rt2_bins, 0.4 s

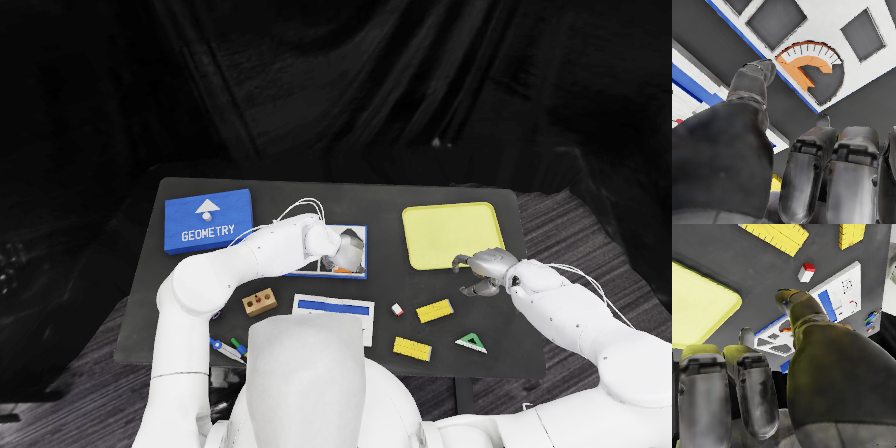R 389 -359 154, -4 26 -96, -99 -14 0, 40, tips -48 -73 200, -47 -122 200, -22 -77 99, -3 -78 93, 16 -85 82. L 470 -56 62, 26 3 -96, -2 -100 -4, 66, tips -57 56 200, -58 133 199, -28 75 100, -8 77 94, 9 86 86. Camera 78 -28 1154, 43 -1 -90, -1 -100 0

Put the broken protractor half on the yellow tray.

0 128 128 128 128 128 128 149 128 128 128 128 128 128 128 128 128 128 128 128 128 128 128 130 132 118 128 128 130 74 128 128 128 128 128 128 128 128 128 128 128 128 128 128 128
